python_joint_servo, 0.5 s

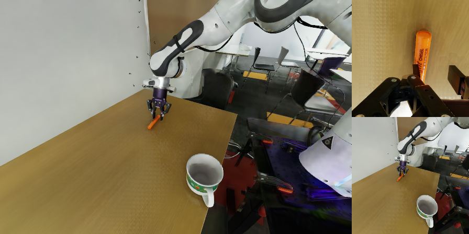R joints -30 59 14 -79 9 128 -114, 675 -165 32, 1 36 -93, -100 9 3, 40. Camera 422 396 480, 20 -78 -59, -96 -27 3
arm.servo_j([-0.528, 1.023, 0.244, -1.376, 0.165, 2.237, -1.993])
arm.gripper.move(0.040)

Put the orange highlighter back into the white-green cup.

arm.servo_j([-0.511, 1.082, 0.241, -1.310, 0.155, 2.258, -2.001])
